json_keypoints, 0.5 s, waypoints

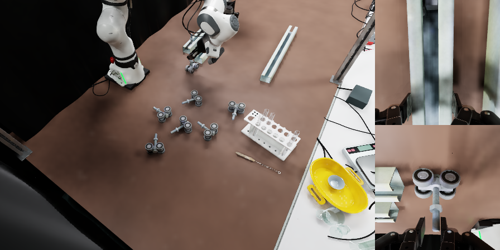R 252 -295 93, -69 -1 -73, 2 -100 0, 24. L 249 170 28, 0 1 -100, -100 -1 0, 57. Camera 843 -1145 870, -36 46 -81, 84 54 -7
{"right": {"points": [334.5, -293.7, 180.1, 251.7, -273.3, 92.8, 252.7, -317.5, 92.6]}, "left": {"points": [249.6, 169.0, 148.4, 210.9, 169.3, 28.5, 287.6, 170.1, 28.3]}}

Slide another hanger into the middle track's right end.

{"right": {"points": [334.5, -296.6, 177.6, 254.2, -276.6, 88.1, 255.0, -320.2, 88.2]}, "left": {"points": [249.8, 168.8, 148.4, 224.4, 169.4, 28.5, 274.5, 169.9, 28.4]}}
